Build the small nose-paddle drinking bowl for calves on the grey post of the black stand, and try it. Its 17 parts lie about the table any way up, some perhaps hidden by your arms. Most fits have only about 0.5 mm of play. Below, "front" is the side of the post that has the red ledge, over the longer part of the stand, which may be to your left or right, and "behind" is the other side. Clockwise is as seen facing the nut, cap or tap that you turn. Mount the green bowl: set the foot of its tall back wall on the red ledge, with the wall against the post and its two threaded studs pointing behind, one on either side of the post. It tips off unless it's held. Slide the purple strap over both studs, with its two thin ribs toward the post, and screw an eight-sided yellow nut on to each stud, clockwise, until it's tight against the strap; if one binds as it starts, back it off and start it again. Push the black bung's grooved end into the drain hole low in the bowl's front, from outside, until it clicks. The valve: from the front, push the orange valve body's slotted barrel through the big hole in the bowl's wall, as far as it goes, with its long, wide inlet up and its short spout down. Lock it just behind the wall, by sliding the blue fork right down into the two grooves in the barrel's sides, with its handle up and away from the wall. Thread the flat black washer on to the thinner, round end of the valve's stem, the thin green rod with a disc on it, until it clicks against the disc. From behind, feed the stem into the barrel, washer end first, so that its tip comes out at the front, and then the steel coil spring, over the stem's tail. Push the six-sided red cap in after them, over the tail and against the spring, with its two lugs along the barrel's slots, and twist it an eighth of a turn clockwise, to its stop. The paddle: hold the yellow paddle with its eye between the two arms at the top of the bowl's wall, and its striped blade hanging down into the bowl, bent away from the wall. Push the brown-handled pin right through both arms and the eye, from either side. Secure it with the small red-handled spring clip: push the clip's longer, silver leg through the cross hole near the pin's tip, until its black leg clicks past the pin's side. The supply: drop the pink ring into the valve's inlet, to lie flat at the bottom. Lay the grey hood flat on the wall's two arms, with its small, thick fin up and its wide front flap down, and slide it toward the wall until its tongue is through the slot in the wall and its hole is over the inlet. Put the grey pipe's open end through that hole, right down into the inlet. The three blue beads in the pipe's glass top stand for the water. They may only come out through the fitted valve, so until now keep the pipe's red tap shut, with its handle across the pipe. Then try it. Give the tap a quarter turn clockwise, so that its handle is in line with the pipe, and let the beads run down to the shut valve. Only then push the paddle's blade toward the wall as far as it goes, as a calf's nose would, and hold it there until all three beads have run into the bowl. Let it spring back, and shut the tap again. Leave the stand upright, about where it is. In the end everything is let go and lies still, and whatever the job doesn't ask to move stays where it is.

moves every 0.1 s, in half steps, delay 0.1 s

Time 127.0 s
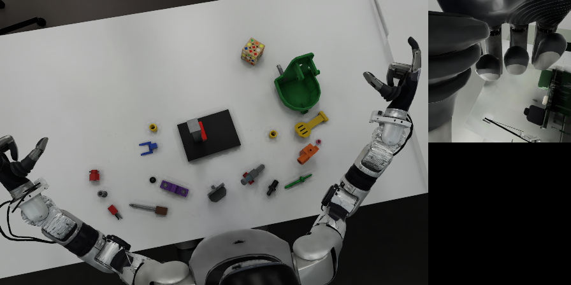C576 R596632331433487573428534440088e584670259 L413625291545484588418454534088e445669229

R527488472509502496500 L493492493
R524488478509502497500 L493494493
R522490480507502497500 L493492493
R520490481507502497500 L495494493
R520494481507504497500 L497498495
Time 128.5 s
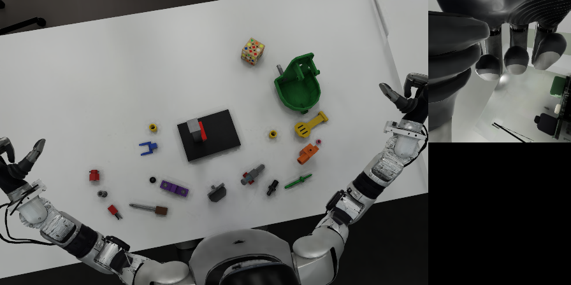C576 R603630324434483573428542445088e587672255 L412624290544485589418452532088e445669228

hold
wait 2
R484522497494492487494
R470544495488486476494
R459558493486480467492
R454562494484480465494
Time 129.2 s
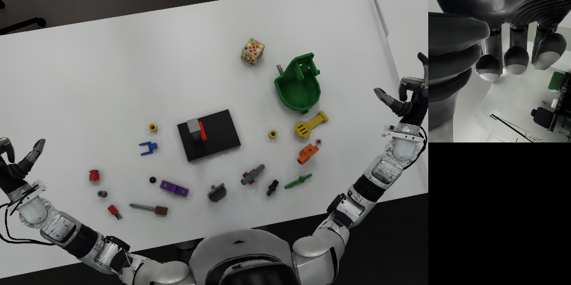C576 R600634323429492570435545439082e588673253 L412624290544485589418452532088e445669228

R456564494484480463492
R456564496482480462494
R458566496482480462492
R458568494482482464494
R458568494482482464492
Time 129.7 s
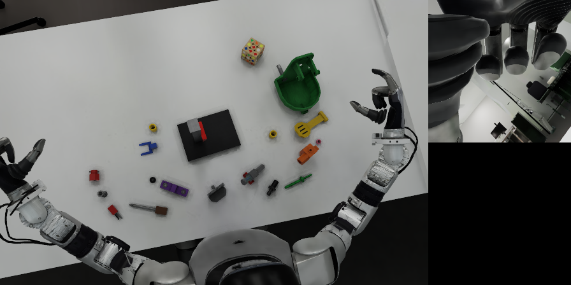C576 R590648321420520557459551424067e589674248 L412624290544485589418452532088e445669228

R458566494482482462494
R458566494482480462492
R461570493482480462494
R461570493482480464492
R461570493482482464494
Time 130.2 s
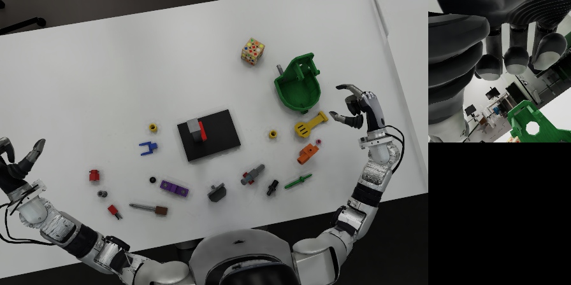C576 R580662320421548540486549414052e590674246 L412624290544485589418452532088e445669228

R461570493482482464492
R461570493482482462494
R461568493484480463494
R460566495484480463500
R460566495484482465500
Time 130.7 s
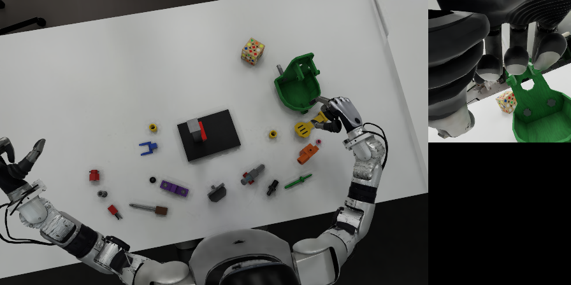C576 R571677318433571520512537408038e590674247 L412624290544485589418452532088e445669228

R462568495482482464500
R463566493482482462500
R460566495484480463500
R474544495490488476500
R476540498491490480500
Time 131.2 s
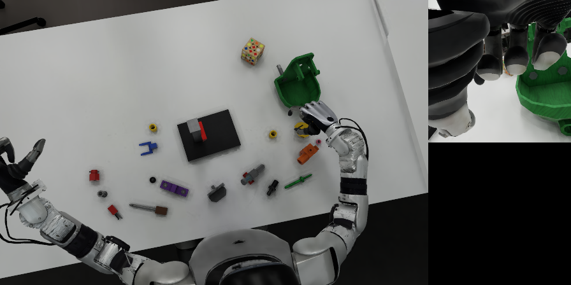C576 R562691316453588501534520408038e589674250 L412624290544485589418452532088e445669228

R478538498489490480500
R476538500489490480500
R486526499492496486500
R490524500494498489500
R489520502496496489500
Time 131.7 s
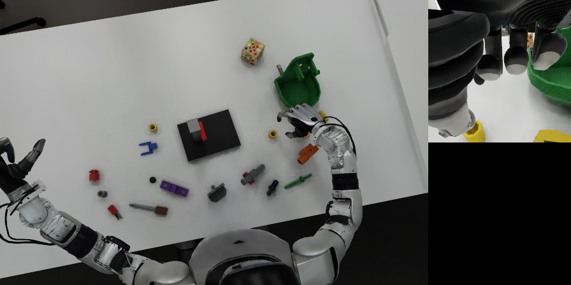C576 R558699314465593492543508410038e587674252 L412624290544485589418452532088e445669228

R487518502496494489500
R489518502496496491500
R491516503497498493500
R491514503497498493500
R491512503497498493500
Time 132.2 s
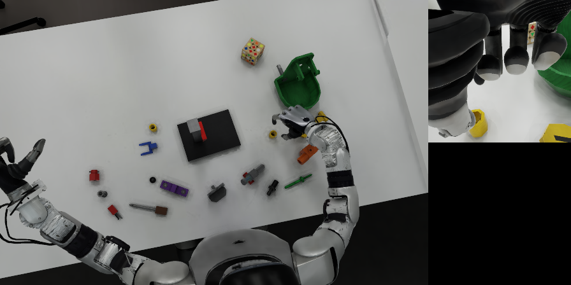C576 R555703314473595487547502412038e585674254 L412624290544485589418452532088e445669228

R491510504497498493500
R495508505
R499502506
R499500504
R499498504
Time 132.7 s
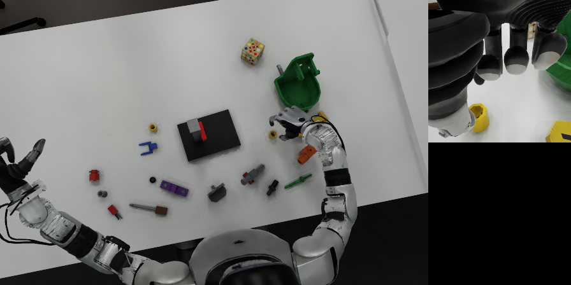C576 R554705314477596485549498413037e584675255 L412624290544485589418452532088e445669228

R499498506
R499498506
R501498504
hold
R500496502
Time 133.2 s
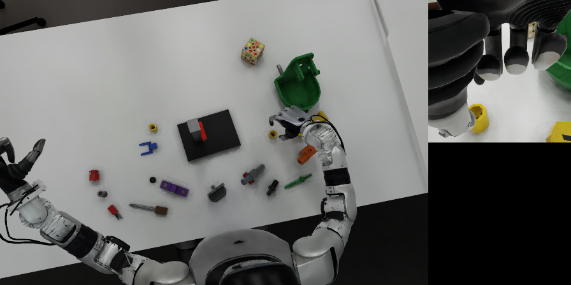C576 R554705314477596485549498413037e584675255 L412624290544485589418452532088e445669228

hold
hold
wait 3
R496518497500494500500
R492534497502488500500
R495540495500490500500
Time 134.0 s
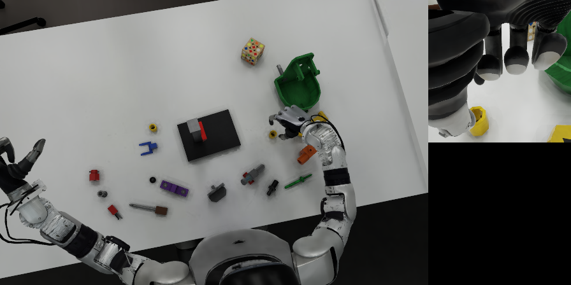C576 R554705314476596486550500413037e584675255 L412624290544485589418452532088e445669228

R495538495498494498500
R495532495
R495532495
R499520496500498500494
R501514496498498500494
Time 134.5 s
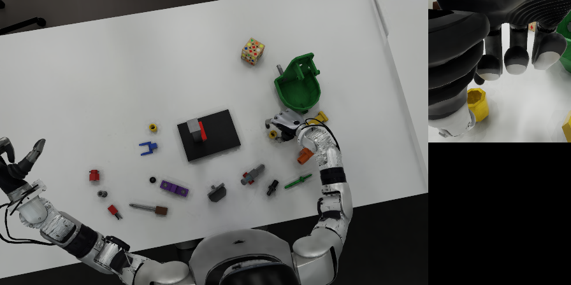C576 R553712314477596486552500415036e582676256 L412624290544485589418452532088e445669228

R501508496
R501506496
hold
hold
R500502500500500500494
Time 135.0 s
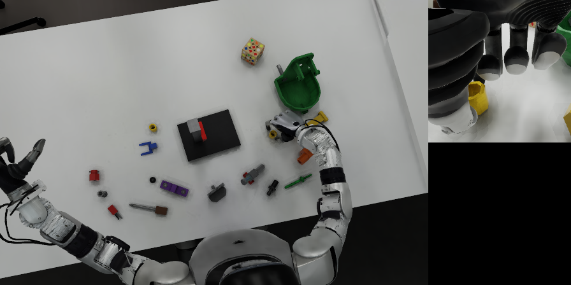C576 R553713313477596485553499415032e582676256 L412624290544485589418452532088e445669228

R500500500500500500494
hold
hold
hold
hold
R500500500500500500485
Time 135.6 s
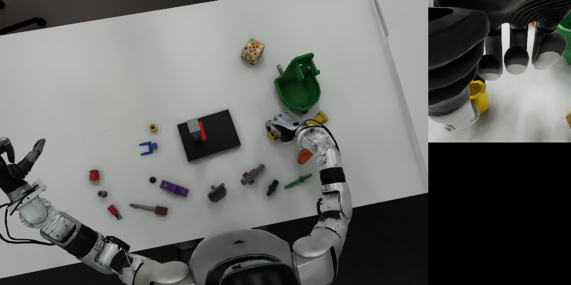C576 R553713313477596485553499415026e582676256 L412624290544485589418452532088e445669228

R500500500500500500485
R500500500500500500491
R500500500500500500491
R500500500500500500491
R500484500
R500468500
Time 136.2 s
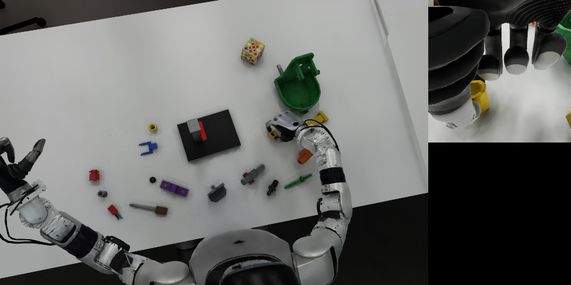C576 R553713313478596484553499415021e582676256 L412624290544485589418452532088e445669228

R498440502
R498424502
R498444502
R496468501
R498488502
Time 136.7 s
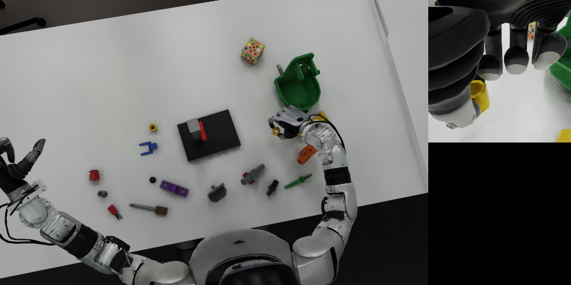C576 R553703313478596484553498415021e584674256 L412624290544485589418452532088e445669228

R499492504
R499494504
R500494502
R500496502
hold
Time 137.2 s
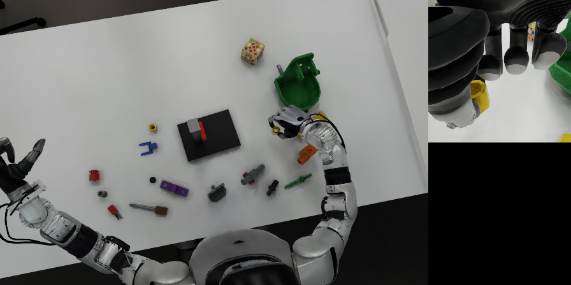C576 R553702313477596484553499415021e584674256 L412624290544485589418452532088e445669228

hold
hold
R475502483500496500490
R449504466500492500490
R433504457502488500490
R431504457502488498490
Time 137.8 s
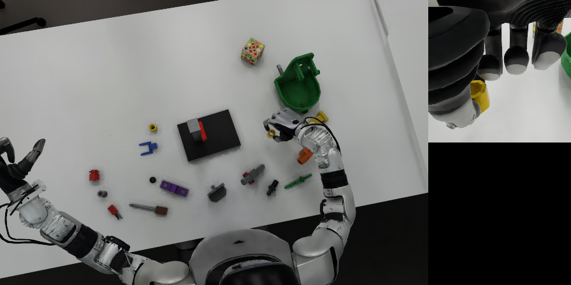C576 R548702310476596483555499417021e583676254 L412624290544485589418452532088e445669228

R429508455501486496490
R429510455501488496490
R431512455501488496490
R431512453501488496490
R431512453501486496490
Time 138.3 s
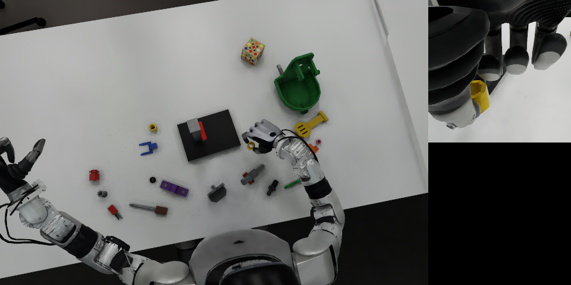C576 R532703300477596482563500422021e579682251 L412624290544485589418452532088e445669228

R430512451501486496490
R430512451501488496490
R430512451503488496490
R433514453503488496490
R441516457501488496490
